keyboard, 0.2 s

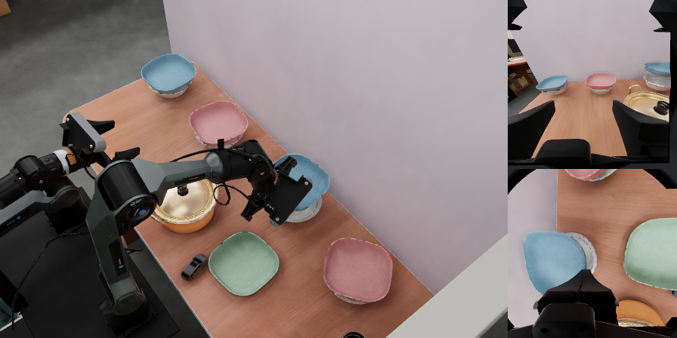R 47 967 654, 23 94 25, -64 34 -69, 2. L -323 933 810, 70 25 67, 67 9 -74, 100. Camera 1086, 0 79 61, 100 0 0

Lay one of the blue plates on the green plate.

R> a1 s2 x2 L> r2 w1 x4
